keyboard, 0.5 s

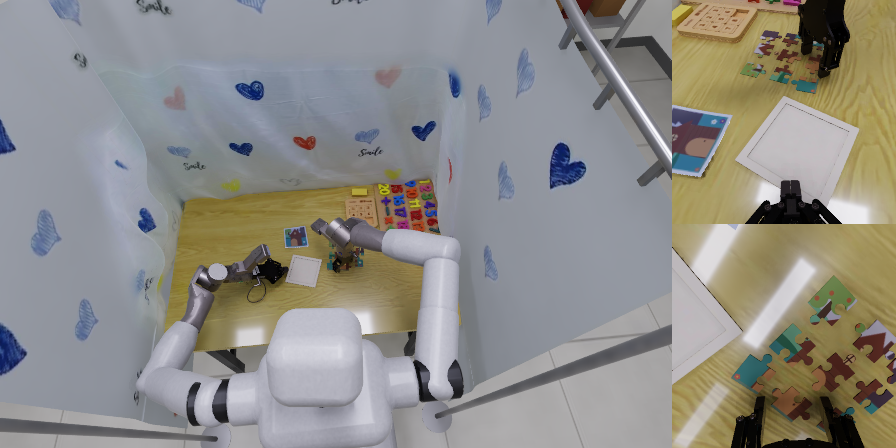R -1 1288 571, 1 100 4, 74 -3 67, 52. L -207 1271 546, 79 54 30, 35 1 -94, 0. Camera 1302, -2 87 50, 100 2 0

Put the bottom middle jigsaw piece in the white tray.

R> f1 s1 k1 j1 x18
